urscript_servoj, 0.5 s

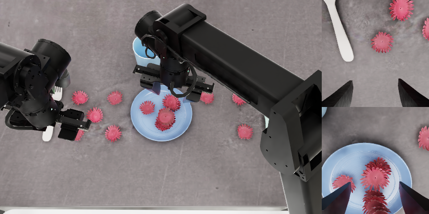R joints 39 126 109 -74 0 56, 330 -34 61, -1 -1 -100, -30 -95 1, 58. L joints -23 86 65 -70 0 -7, 229 211 94, -1 0 -100, -25 -97 0, 54. Camera -5 6 730, 42 -2 -91, 0 -100 2
servoj([0.6819, 2.1921, 1.9032, -1.2840, 0.0046, 0.9814]) # right
rq_move(88) # right
servoj([-0.3999, 1.4999, 1.1324, -1.2157, -0.0050, -0.1231]) # left
rq_move(99) # left

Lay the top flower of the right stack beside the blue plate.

servoj([0.6847, 2.1976, 1.8472, -1.2229, 0.0023, 0.9872]) # right
rq_move(84) # right
